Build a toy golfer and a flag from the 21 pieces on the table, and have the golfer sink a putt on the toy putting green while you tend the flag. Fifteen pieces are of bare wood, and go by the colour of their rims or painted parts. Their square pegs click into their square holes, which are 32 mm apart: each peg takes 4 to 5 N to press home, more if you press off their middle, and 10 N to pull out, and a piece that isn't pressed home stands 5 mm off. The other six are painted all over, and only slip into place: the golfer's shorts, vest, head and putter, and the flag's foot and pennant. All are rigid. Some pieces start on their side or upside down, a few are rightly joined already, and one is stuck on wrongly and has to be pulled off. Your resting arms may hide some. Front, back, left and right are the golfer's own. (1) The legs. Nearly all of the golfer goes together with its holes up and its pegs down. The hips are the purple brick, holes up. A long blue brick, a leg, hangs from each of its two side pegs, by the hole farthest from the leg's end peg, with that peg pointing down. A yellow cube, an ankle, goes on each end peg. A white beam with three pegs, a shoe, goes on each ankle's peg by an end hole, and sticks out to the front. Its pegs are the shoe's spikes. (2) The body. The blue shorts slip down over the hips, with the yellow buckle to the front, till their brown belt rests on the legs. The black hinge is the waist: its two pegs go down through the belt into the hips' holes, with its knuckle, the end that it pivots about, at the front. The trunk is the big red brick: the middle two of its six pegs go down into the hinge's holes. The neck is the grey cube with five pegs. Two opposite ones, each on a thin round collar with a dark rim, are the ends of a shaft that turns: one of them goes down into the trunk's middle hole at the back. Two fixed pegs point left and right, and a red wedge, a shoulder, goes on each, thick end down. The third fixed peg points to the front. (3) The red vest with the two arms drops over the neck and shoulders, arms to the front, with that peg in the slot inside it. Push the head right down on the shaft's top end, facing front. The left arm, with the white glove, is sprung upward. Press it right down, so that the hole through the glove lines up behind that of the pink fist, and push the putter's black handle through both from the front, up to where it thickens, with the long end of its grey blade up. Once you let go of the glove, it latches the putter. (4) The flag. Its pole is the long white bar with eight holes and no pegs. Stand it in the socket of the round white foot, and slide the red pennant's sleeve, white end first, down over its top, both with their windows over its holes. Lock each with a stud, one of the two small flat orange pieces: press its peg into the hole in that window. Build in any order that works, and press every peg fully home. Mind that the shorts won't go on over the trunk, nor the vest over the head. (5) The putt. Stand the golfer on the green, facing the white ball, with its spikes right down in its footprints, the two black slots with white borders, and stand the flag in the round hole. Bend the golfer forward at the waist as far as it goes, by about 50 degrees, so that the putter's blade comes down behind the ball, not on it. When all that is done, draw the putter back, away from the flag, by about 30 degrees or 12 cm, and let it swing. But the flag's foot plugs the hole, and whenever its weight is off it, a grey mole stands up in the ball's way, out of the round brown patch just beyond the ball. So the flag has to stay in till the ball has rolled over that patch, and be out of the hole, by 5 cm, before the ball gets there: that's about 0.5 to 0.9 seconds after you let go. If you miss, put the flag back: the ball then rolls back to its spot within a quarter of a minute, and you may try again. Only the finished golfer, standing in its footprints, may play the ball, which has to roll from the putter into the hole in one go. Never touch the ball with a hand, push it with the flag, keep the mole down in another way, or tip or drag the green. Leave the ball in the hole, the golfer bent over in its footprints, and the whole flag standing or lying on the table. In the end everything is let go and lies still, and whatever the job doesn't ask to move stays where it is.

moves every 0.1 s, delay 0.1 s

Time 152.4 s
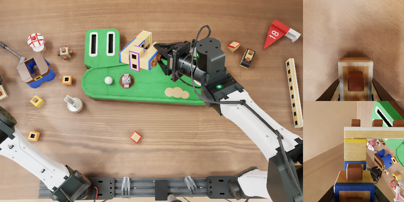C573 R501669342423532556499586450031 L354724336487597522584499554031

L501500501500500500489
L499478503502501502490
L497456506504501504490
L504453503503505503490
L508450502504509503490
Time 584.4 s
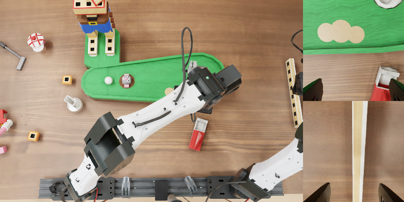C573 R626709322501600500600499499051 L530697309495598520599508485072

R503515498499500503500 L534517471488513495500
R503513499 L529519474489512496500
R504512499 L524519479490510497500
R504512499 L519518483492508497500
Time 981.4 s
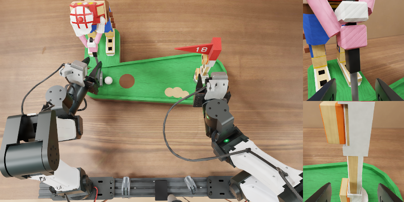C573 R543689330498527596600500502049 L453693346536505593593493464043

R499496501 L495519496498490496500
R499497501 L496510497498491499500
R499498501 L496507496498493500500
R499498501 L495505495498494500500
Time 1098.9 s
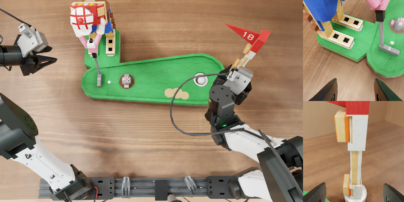C573 R569691334551520584585499448060 L423682345565566536545504411040

R499491493503501502500
R499492496503501502500
R499493497503501501500
R499494497
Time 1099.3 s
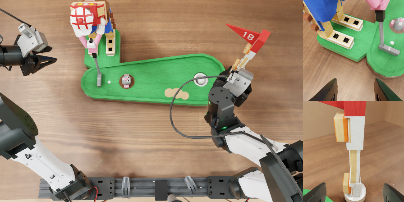C573 R569691333551520584585500448060 L423682345565566536545504411040

R499494497
R498493498
R498493498
R498493498
R499493498
R498493498
R498493498
R498493498
R499493498
R499493498
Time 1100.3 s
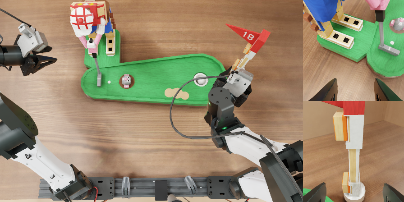C573 R569691333551520583585500448060 L423682345565566536545504411040

R499493499
R499493499
R499493499
R499493499
R499493499
R499494499
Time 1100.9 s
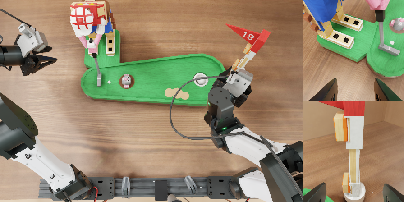C573 R569690333551519584585501448060 L423682345565566536545504411040

R500497500
hold
hold
hold
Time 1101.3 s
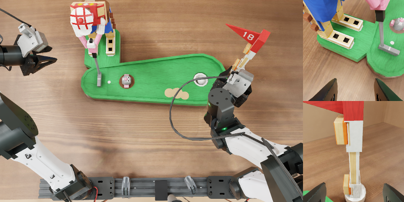C573 R569689333551519584585501447060 L423682345565566536545504411040

hold
hold
hold
hold
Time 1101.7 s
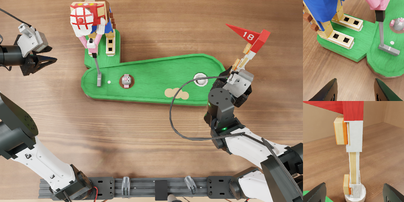C573 R569689333551519584585502447060 L423682345565566536545504411040

hold
hold
hold
hold
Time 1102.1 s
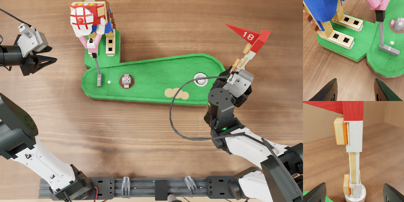C573 R569689333551519584585502447060 L423682345565566536545504411040

hold
hold
hold
hold
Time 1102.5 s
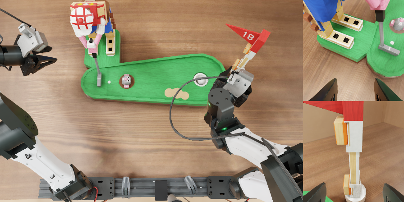C573 R569689333551519584585502447060 L423682345565566536545504411040

done
